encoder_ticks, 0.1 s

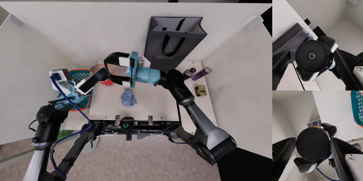R joints 27 85 -79 93 53 16, 273 79 420, 16 99 2, -32 7 -95, 73. L joints -3 51 -50 -97 44 41, 263 103 426, 66 -74 14, -53 -34 77, 93. Camera 110 -25 690, 28 0 -96, 1 -100 0
2354,3017,1151,3102,2650,2231,73,2008,2625,1477,946,2553,2510,93

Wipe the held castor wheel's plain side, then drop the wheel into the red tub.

2355,3020,1150,3100,2649,2234,55,2011,2628,1470,960,2557,2493,94
